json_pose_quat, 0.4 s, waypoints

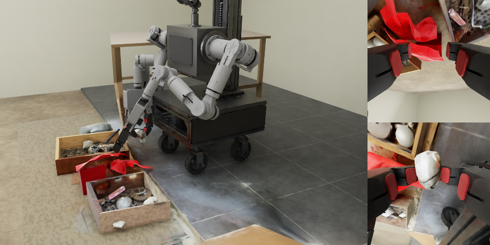R 367 -157 168, 6 10 -99, -99 -14 -7, 34. L 567 46 230, 41 -29 -87, 63 78 4, 106. Base. Camera 1124 1618 949, -49 -80 -34, -86 52 0
{"right": {"position": [0.367, -0.157, 0.168], "rotation": [0.058, -0.756, 0.651, 0.012], "gripper": 0.034}, "left": {"position": [0.567, 0.046, 0.230], "rotation": [0.249, 0.327, 0.909, -0.070], "gripper": 0.106}, "base": [0.000, 0.000, 0.000]}

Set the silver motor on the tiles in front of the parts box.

{"right": {"gripper": 0.025}, "left": {"position": [0.567, 0.045, 0.230]}, "base": [-0.011, 0.002, 0.039]}
